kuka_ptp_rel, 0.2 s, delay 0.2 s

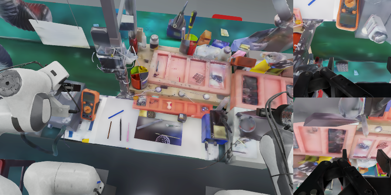R joints -1 -63 -6 -161 -3 127 -8, 352 -382 381, 47 2 -88, -6 100 -1, 53. L joints 5 -63 8 -160 4 125 4, 341 423 380, 45 3 -89, -6 100 0, 87. Camera -12 38 1136, 42 6 -90, 15 -99 0

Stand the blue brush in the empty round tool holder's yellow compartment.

R: PTP_REL {A1 3.09, A2 1.46, A3 0.94, A4 -0.52, A5 0.86, A6 0.59, A7 -1.40}
R: GRIP(19.0)
L: PTP_REL {A1 2.26, A2 -0.85, A3 0.86, A4 0.31, A5 1.08, A6 -0.97, A7 -0.53}
